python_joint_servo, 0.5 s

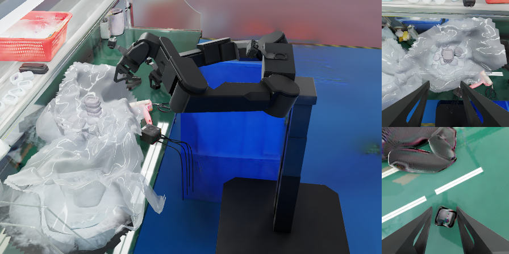R joints -60 43 67 -80 -74 -60 55, 574 -362 22, 44 -21 -87, -44 -90 -1, 47. L joints 109 -35 -89 93 88 59 -71, 571 191 360, 64 1 -77, 2 -100 1, 61. Camera 103 1563 1107, 12 -82 -56, -99 -15 0
right.servo_j([-1.049, 0.749, 1.177, -1.397, -1.287, -1.041, 0.961])
right.gripper.move(0.047)
left.servo_j([1.906, -0.604, -1.547, 1.620, 1.544, 1.033, -1.243])
left.gripper.move(0.061)

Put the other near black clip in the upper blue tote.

right.servo_j([-1.042, 0.749, 1.177, -1.397, -1.288, -1.044, 0.964])
right.gripper.move(0.028)
left.gripper.move(0.062)
